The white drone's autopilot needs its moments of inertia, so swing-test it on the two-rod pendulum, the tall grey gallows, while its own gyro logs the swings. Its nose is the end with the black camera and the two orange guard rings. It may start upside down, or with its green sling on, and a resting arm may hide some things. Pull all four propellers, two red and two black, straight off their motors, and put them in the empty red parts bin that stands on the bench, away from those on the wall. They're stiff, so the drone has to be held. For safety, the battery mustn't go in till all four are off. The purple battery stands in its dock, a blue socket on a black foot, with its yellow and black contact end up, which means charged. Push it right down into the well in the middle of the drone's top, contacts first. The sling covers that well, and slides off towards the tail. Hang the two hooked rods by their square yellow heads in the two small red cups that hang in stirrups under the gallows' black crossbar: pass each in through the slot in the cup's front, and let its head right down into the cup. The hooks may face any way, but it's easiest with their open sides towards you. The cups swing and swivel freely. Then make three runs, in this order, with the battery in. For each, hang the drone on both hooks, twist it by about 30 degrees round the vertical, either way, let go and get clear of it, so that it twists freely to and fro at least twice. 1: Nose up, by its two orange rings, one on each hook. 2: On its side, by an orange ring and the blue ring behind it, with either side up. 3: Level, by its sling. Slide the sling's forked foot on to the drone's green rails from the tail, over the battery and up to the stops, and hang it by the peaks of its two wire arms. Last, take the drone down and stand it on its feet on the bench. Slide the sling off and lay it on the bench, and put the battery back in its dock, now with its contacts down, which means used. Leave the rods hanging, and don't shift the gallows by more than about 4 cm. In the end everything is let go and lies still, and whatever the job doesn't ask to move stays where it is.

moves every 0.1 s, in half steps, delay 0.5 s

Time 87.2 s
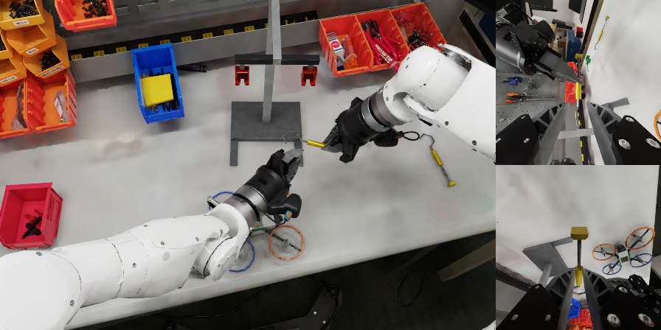C562 R538693365458590512473500404011e605606287 L527689358561525575492596475027e435618268

L514504511498498501500
L511506513
L514504511
L509504512498498500500
L509504512
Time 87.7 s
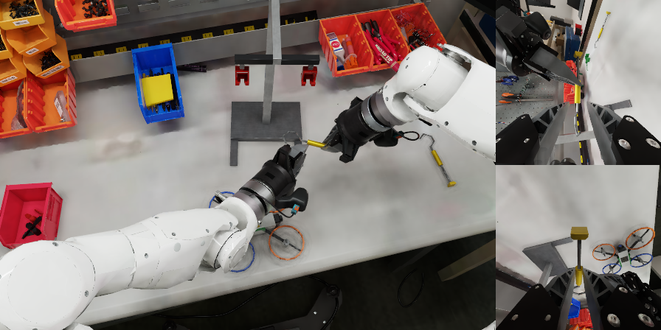C562 R538693365458590512473500404011e605606287 L530691362560526576492596473027e438619271

L510502511498496500500
L508504510
L507502504500500502473
L501502502500500502473
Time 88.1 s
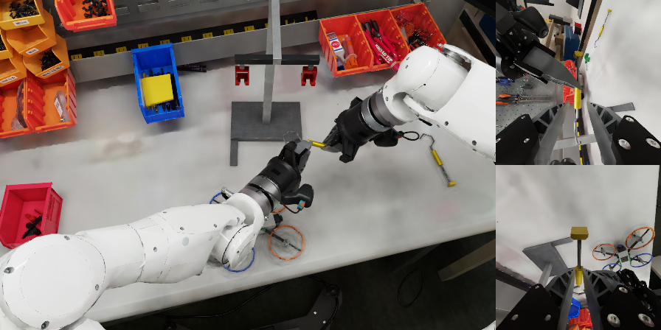C562 R538693365458590512473500404011e605606287 L533692364559528576491596472027e440619273

L500500500500500500486
L500502500498500500490
L500502500498500500490
L500502500500500500490
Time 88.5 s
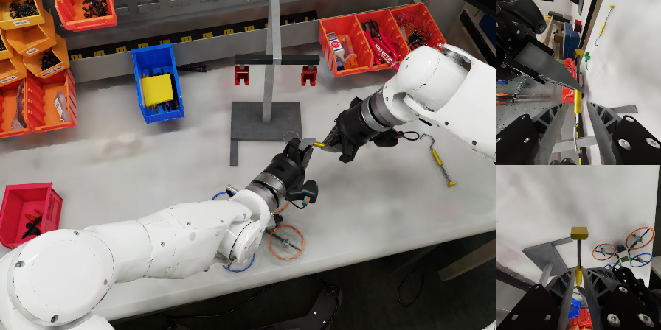C562 R538693365458590512473500404011e605606287 L534692366557528577492595471021e442620275

hold
hold
hold
hold
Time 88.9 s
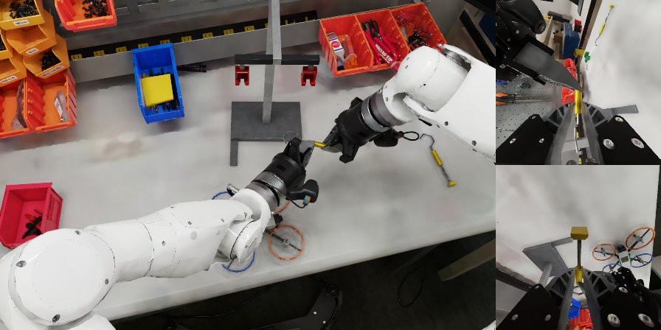C562 R538693365458590512473500404011e604606287 L534692367557528577492595471011e442620275

R500498500500500500518
R500498500500500500518
R500500500500500500513
L500496500
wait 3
R517476498
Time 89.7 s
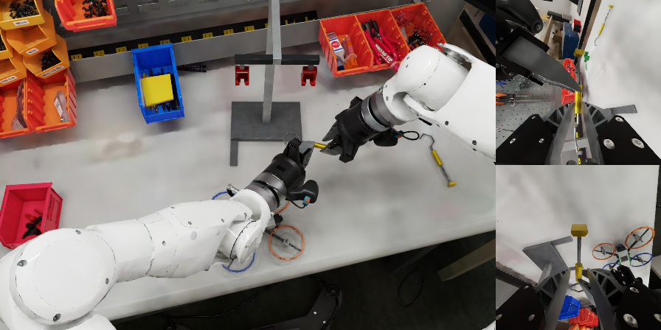C562 R538692365457590512473500404026e605605287 L534693367557529577492595471011e442620275

R534450494500502500500
R535444498502504500500
R549480503504514501500
R564510507504522501500
R559520502500520502500
R555522503500520502500 L499492498498498489490
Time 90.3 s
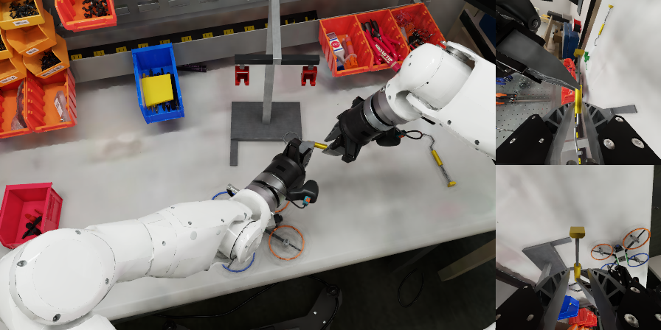C562 R540689364458590511473499404027e605605285 L534693367557529577492595471011e442620275

R561528504501524502500 L497484495497496479490
R565530503501524502500 L496486493496496474490
R567534501500524502500 L493484494496496474490
R565532503501524502500 L496488491496496474490
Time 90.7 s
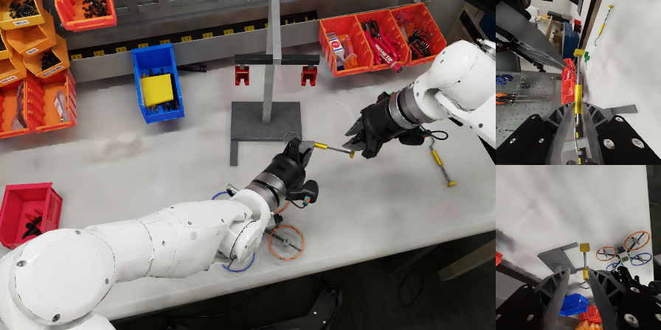C562 R549686365459589517465502406027e610604280 L534692367557529577492595471011e442620275

R563532502501524502500 L496488491496496474490
R563532502501524502500 L496488491496496474490
R565532505501524502500 L494486492496496474490
R563532502500524502500 L496488491496498474490
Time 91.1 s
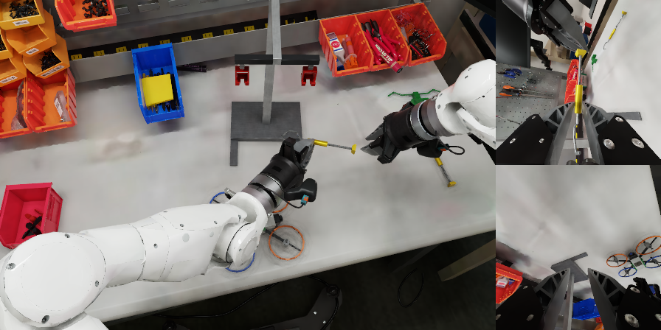C562 R563692366461589525449502414027e619608274 L534689366559521578505595470011e438623274

R563532502500524502500 L496488491496496474490
R565532503501524502500 L496488491496496474490
R563532502501524502500 L498488491496498474490
R563532502501524504500 L496488493495496476490e480536497
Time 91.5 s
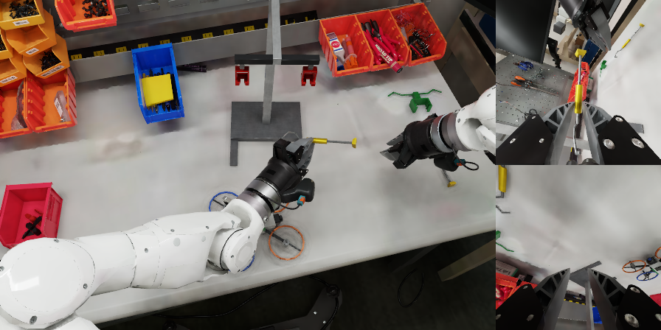C562 R576698368465588533435503424027e626612269 L533685364560512579523592469011e434628274

R563532504501524504500 L496488493496496474490e482536498
R563532504501524502500 L496486491496498474490
R565532505501524502500e504502493 L496488491493498476490
R565532503501524502500e501498496 L496486493496496474490
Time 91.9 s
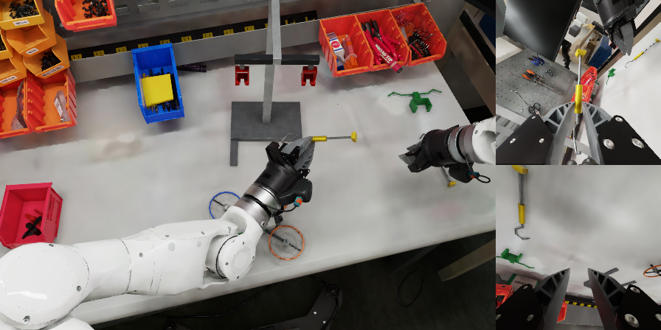C562 R589704369471587540422503437027e630616265 L532681362560502580540586468011e431633274

R569534502500524500500 L497486493496496474490
R569534504500524500500 L498490491496498474490
R567532505501524502500 L496486491496498474490
R565532503501524502500 L496488491496496474490
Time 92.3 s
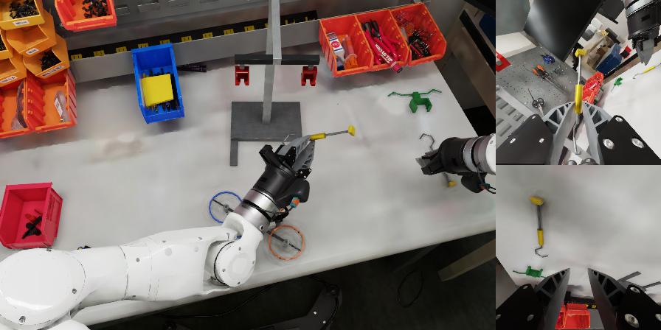C562 R602711370476586545413501451027e633619262 L531678361558493582556576467011e428639273

R539520501502514500500e497498503 L496482489495496470490
R512508501e495492505 L499480487494496464490
L497478487495496462490e501548506
L499480487494496464490e503550507
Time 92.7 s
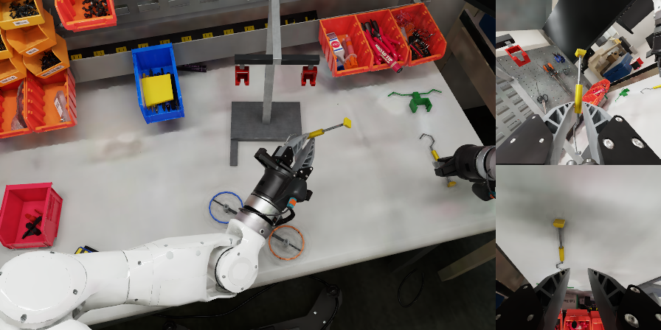C562 R616717371483585550406501467027e634620262 L530674360553485583569564467011e427644274

L494480488495496462490
L497478487495498462490
L499478487494498464490
L499476487494496464490
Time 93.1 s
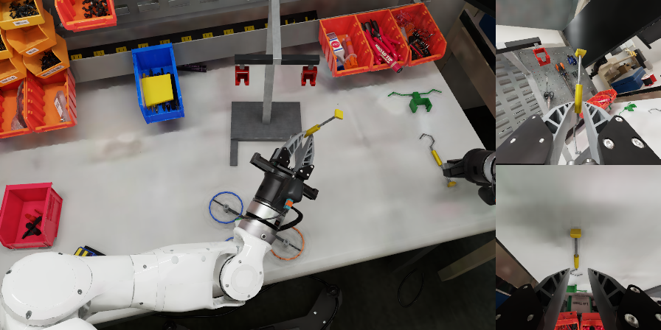C562 R622720372487585552403501475027e634620262 L528668358546475585583546469011e427650275

L502490492497498479490e508550500
L507500506498500489490e501546494
L498504518498498491490
L500500518497500493490
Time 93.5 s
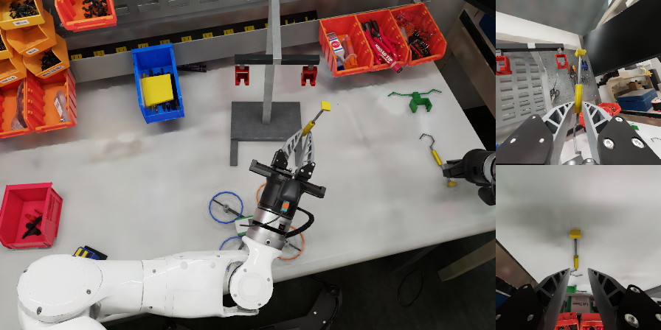C562 R622721372487585552403501475027e634620262 L527664356536467587593524471011e429658276

L500500516
L501498515499500496490e501520496
L501496515e503526497
L498500516499498496490
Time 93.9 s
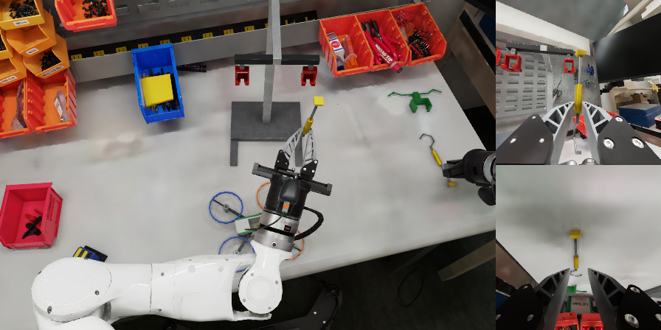C562 R622721371487585552403501475027e634620262 L526660355528463589596507472011e430666277

L497502512
L501502504
hold
hold
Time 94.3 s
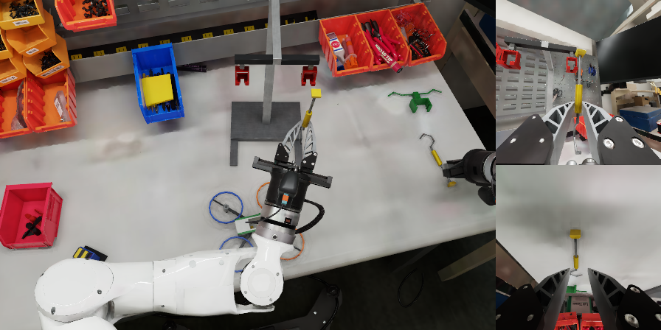C562 R622720372487585552403501475027e634620262 L526659359527463589596504472011e431668277

hold
hold
hold
hold
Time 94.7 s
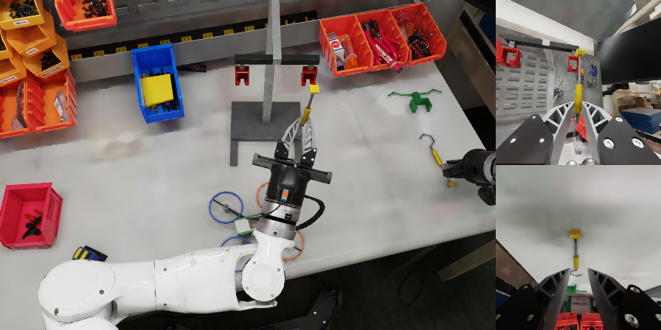C562 R622720372487585552403501475027e634621263 L526659360526463589596503473011e431669277

hold
R499520512 L499502514497508493490
R501540523 L496502526496514489490
R501534515 L489500520497508493490
R501526515502500500500 L492498515
R502528519 L499496514
R503532515 L498496516
R501522513e498510518 L502496511
R501510506500500500473e495500511 L501498513
R502504500500500500473 L503498515
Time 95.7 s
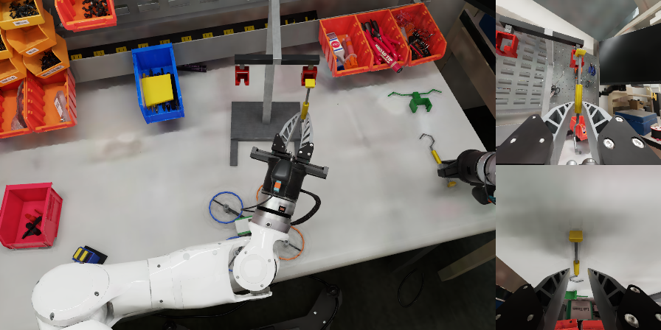C562 R622726375487584552403500475027e636625266 L526660364530464588594497466011e430669276

R502500500500500500486 L500496516
R502500499500500500490 L500496508
R502500499500500500490 L499502504
R500500500500500500490 L502506500
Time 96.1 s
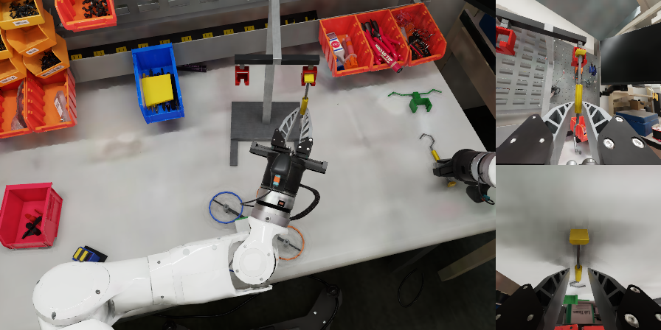C562 R622731378486584553403500475020e637629269 L526660366530464588594497466011e430669276

L502512499
L502514499
L500510500
hold
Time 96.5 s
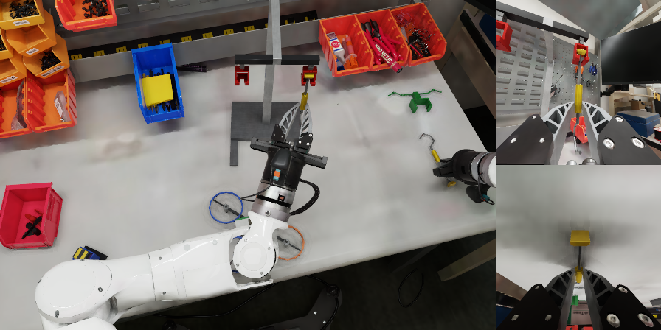C562 R622731378486584553403500475010e637629269 L526660369530464588594496467011e431669277

L500500498500500500530
L500500498500500500529
L500500500500500500522
L500500500500500500505
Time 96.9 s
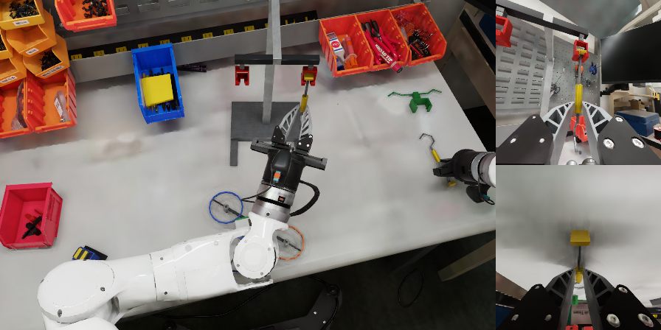C562 R622731378486584553403500475010e637629269 L526662369530463588594496466011e432670277

hold
hold
hold
hold
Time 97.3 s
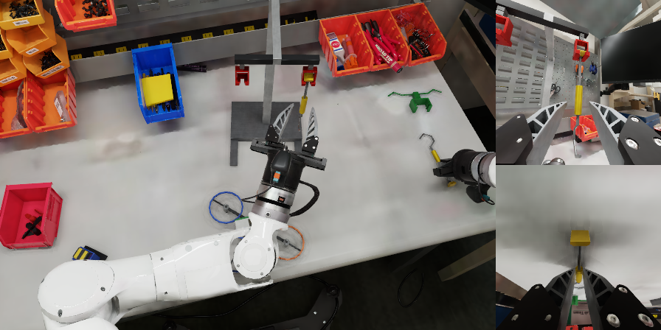C562 R622731378486584553403500475010e637629269 L526662369530463588594496467035e432670277

hold
hold
hold
R495476497500498498490 L492512473501500502500
R487452495499496498490 L486526447501502506500
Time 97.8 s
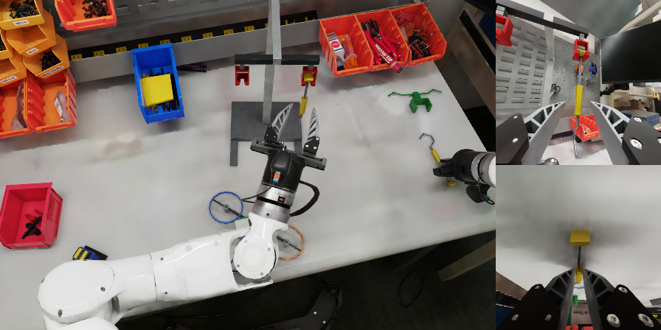C562 R622731378486584553403500475010e636629269 L526662369530463588594496467040e431670277

R486446499499494498490 L484534447499502506500
R464458494499486498490 L488528462502502511491
R444466485497480497490 L494526472502502517491
R438470483495480497490e472458506 L497524479502502519494
R438470483495478495490e467456509 L500518484503502521500
R435474481496476493490 L502518490505504524500
R435476481495476495490 L504516493507504524500
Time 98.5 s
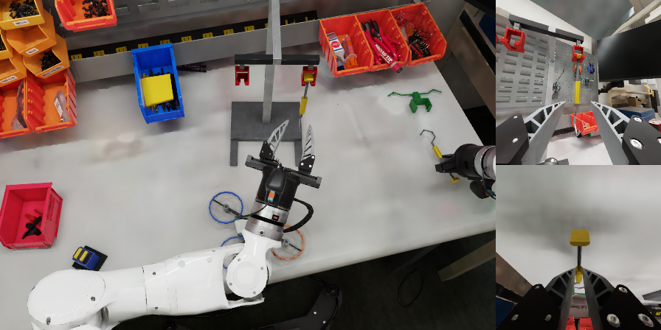C562 R620724377486585551404501472010e635625268 L524665361532463587594500466040e428671273

R432474482495476495490 L501516494506502526500
R434472483495476495490 L502518492504502526500e484492482
R433474480493476494490e465466510 L502514492504504526500e484492482
R435474481493478494490e462466512 L501516494505504524500
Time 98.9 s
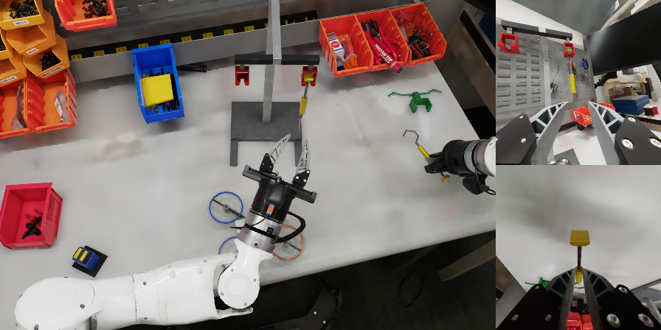C562 R607717373481587546410503457010e630617268 L524671356539467586592515464031e424669269

R433474480495476495490 L501514494507504524500
R435474481495476495490 L504516493506504526500
R435474481495478495490 L502516492506502526500
R435474481495476495490 L502516492504504526500
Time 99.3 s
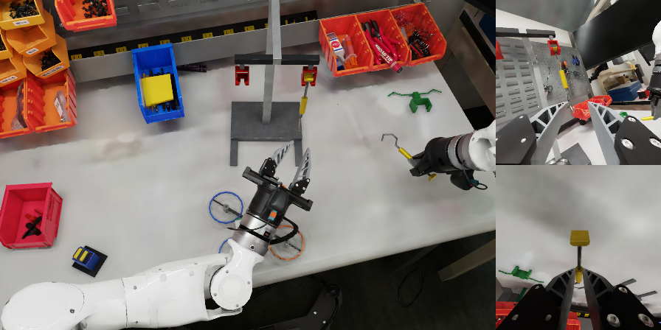C562 R594712369477589538419504442010e625612270 L525675354548472583586533462031e421666267

R435476481493476494490 L504516493505504524500
R434474483493476494490 L501512494507502524500
R434472483495476495490 L504516493506504526500
R436474483495478495490 L504514493504504526500
